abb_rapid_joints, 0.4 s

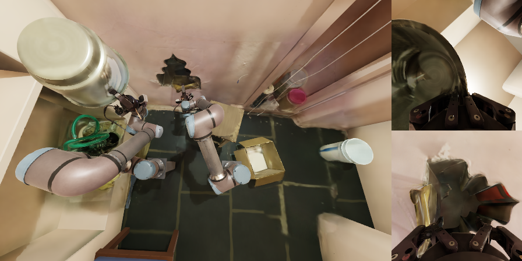R joints 116 -30 77 -51 106 -89, 776 135 157, 99 16 5, -5 -2 100, 88. L joints 76 -91 140 -145 95 -29, 340 339 725, -11 -6 99, -68 -72 -12, 7. Camera 71 -22 1146, 25 2 -97, 4 -100 -1
T_ROB_R: MoveAbsJ [116.1,-29.8,77.3,-50.8,106.1,-89.4], vmax, fine, tool0;
T_ROB_R: g_MoveTo 87.6;
T_ROB_L: MoveAbsJ [76.2,-90.7,139.9,-145.1,95.2,-28.8], vmax, fine, tool0;
T_ROB_L: g_MoveTo 7.4;

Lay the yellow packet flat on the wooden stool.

T_ROB_R: MoveAbsJ [121.5,-16.2,66.8,-50.7,110.0,-89.4], vmax, fine, tool0;
T_ROB_L: g_MoveTo 0.0;
